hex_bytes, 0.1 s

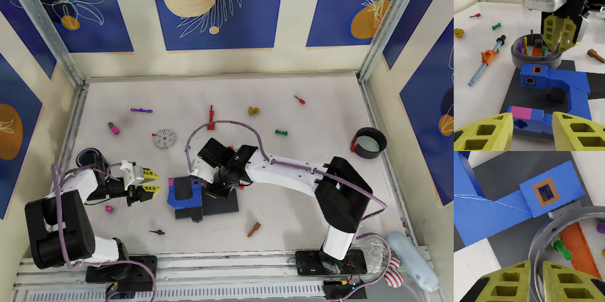R -52 883 388, -36 93 11, 30 1 95, 8. L -217 849 391, 91 31 26, 27 -1 -96, 29. Camera 977, -1 86 51, 100 1 0

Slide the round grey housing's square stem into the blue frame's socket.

8068067FD7FD808802DC1800800800800800800B21
